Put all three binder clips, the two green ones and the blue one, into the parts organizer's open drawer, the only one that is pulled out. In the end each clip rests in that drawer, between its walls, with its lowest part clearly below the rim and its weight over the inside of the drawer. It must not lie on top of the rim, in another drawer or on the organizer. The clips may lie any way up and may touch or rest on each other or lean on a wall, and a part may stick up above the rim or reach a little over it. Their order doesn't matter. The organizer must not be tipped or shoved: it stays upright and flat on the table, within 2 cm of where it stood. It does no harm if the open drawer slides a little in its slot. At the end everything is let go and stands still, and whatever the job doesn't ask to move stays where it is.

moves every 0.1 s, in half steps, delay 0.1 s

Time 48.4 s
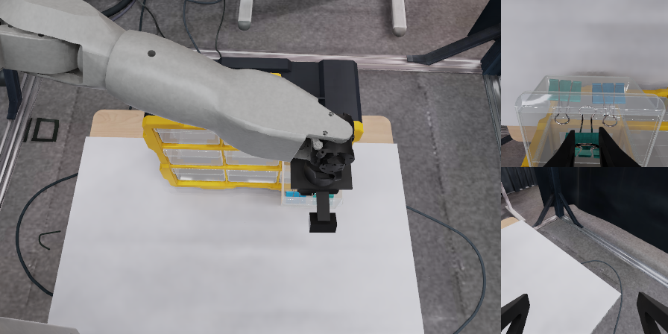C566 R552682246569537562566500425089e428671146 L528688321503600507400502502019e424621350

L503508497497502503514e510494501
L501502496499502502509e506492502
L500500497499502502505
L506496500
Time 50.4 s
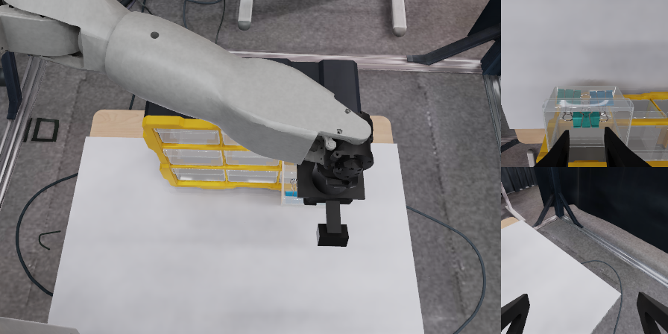C566 R552682246569537562566500425089e428671146 L528675311500600504400500503029e429613352

L497504503
L499504502
hold
hold
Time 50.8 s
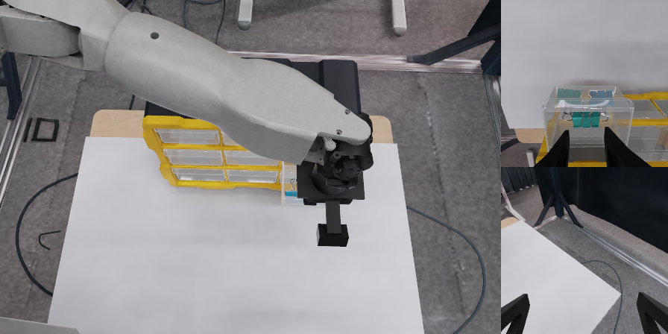C566 R552682246569537562566500425089e428671146 L528675311500600504400500503029e429613352

hold
hold
hold
hold
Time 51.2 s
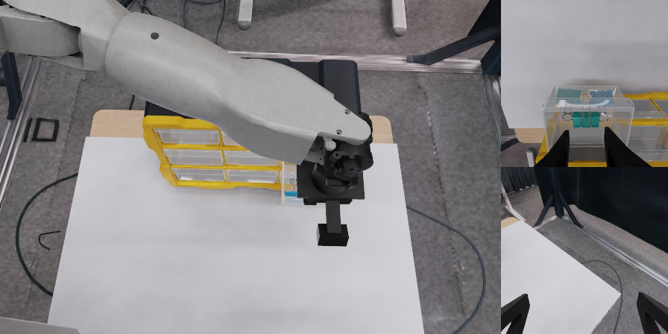C566 R552682246569537562566500425089e428671146 L528675311500600504400500503029e429613351

hold
hold
hold
hold
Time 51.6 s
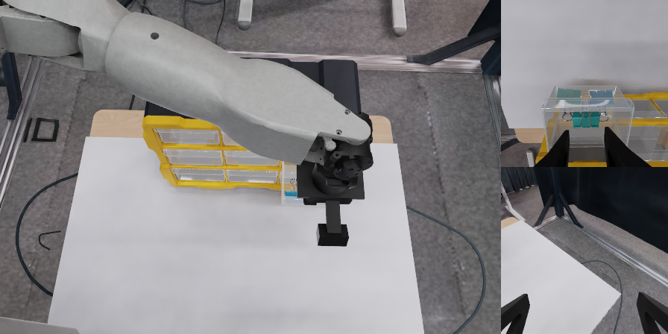C566 R552682246569537562566500425089e428671146 L528675311500600504400500503029e429613351

hold
hold
hold
hold
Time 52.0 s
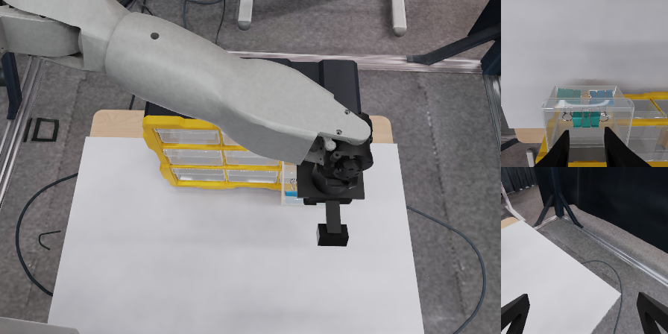C566 R552682246569537562566500425089e428671146 L528675311500600504400500503029e429613351

done
